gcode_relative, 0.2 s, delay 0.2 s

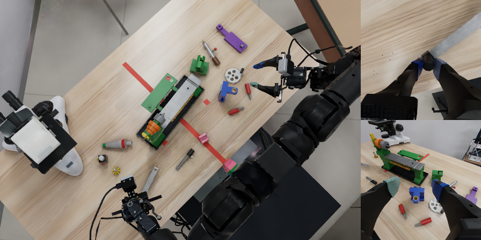R 213 -229 216, 76 61 -23, 62 -78 -2, 53. L 192 317 45, 14 -9 -99, -41 -91 3, 16. Camera 67 239 1402, 17 -16 -97, -69 -72 0

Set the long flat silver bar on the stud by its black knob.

T1 G91 G1 X0.0 Y0.0 Z0.0 A0.0 B0.0 C0.0 S53.5
T2 G91 G1 X23.9 Y-6.9 Z14.4 A-0.8 B-0.5 C6.1 S0.0
